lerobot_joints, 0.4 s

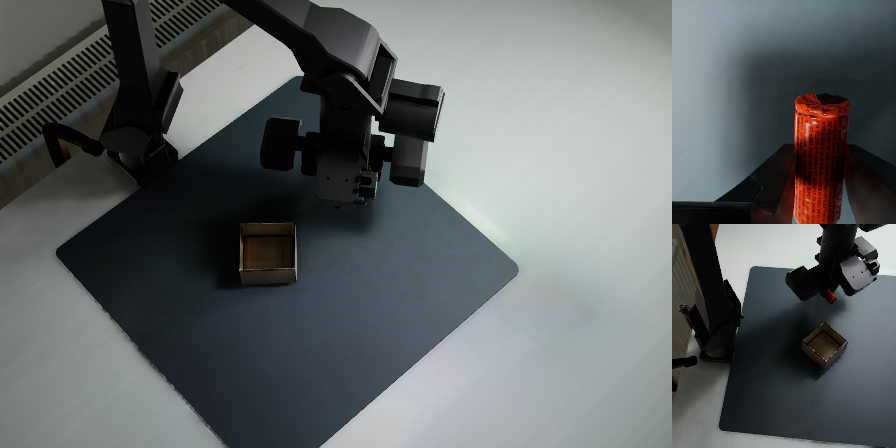R joints 32 91 54 -53 0 84, 217 135 44, 0 -1 -100, -79 -61 1, 15. Camera 744 -394 1223, -36 35 -86, 70 71 0
{"j1.pos": 31.8, "j2.pos": 91.4, "j3.pos": 54.2, "j4.pos": -53.4, "j5.pos": 0.1, "j6.pos": 84.1, "grip.pos": 18}

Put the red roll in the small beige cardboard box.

{"j1.pos": 31.8, "j2.pos": 89.4, "j3.pos": 58.1, "j4.pos": -59.3, "j5.pos": 0.1, "j6.pos": 84.1, "grip.pos": 8}
